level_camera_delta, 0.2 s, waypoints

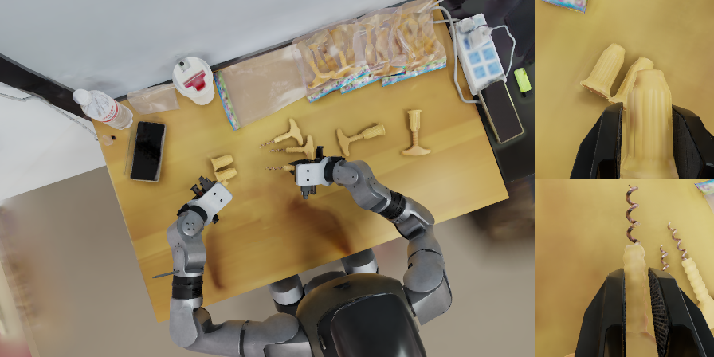R 70 899 66, -74 66 14, -2 -23 97, 12. L -110 883 17, 32 78 54, 69 21 -70, 25. Camera 978, 1 100 4, 100 -1 0

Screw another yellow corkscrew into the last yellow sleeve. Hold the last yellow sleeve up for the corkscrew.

R503475503515499504488 L526480518514519508475
